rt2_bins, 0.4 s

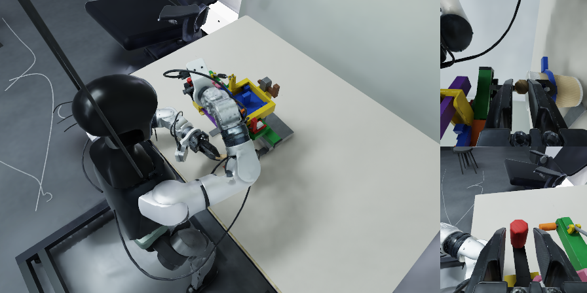R 270 130 245, 18 90 -39, 98 -19 0, 28. L 217 -46 112, 12 -99 2, 0 -2 -100, 15. Camera -35 -357 824, 34 40 -85, 76 -65 0

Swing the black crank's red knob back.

0 128 128 128 128 128 128 169 127 126 128 128 128 128 223
